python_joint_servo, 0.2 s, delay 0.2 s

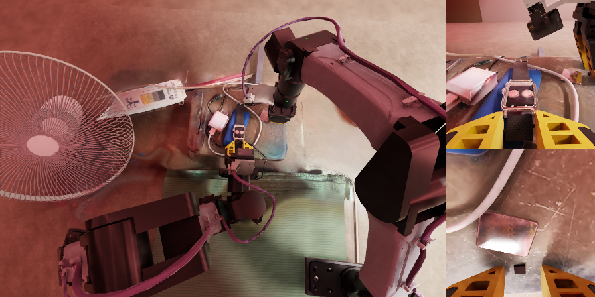R joints 25 138 115 -67 1 -60, 420 -115 12, 0 -1 -100, 100 -9 0, 23. L joints -67 136 51 70 -70 -14, 306 -12 26, 99 7 -9, 7 -100 -1, 20. Camera 153 1 544, 26 5 -96, 11 -99 -3
right.servo_j([0.436, 2.408, 2.007, -1.177, 0.009, -1.047])
right.gripper.move(0.023)
left.servo_j([-1.170, 2.366, 0.888, 1.214, -1.228, -0.238])
left.gripper.move(0.020)

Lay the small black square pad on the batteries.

right.servo_j([0.435, 2.410, 1.999, -1.181, 0.005, -1.048])
right.gripper.move(0.013)
left.gripper.move(0.015)
